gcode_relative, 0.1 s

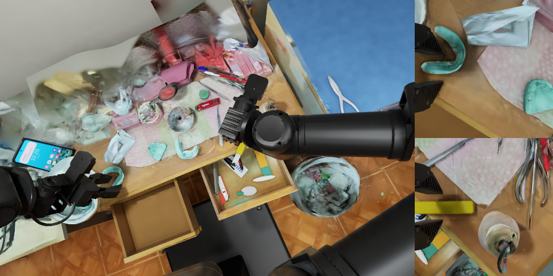R 296 -284 39, 1 -1 -100, -72 -69 0, 41. L 322 185 34, 6 -9 -99, -84 -54 0, 41. Camera 178 -237 769, 22 9 -97, -36 -92 -16

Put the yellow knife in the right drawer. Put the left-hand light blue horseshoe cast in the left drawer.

T1 G91 G1 X0.0 Y-0.1 Z-1.4 A0.0 B0.0 C0.0 S42.0
T2 G91 G1 X0.1 Y-0.4 Z-1.3 A0.0 B0.0 C0.0 S41.9
